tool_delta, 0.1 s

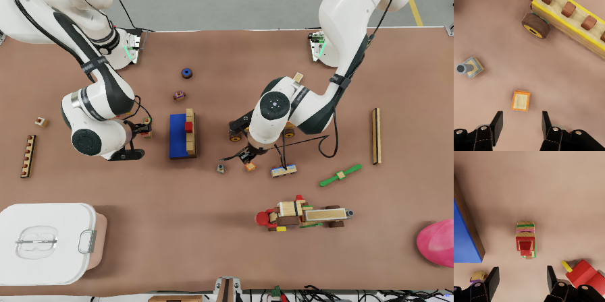R -364 821 410, -3 84 54, -100 1 -7, 63. L 82 820 285, -5 100 -1, 81 4 58, 52. Camera 933, -2 94 35, 100 2 0

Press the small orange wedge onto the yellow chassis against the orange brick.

R501500501500500500501 L495488517496499509499
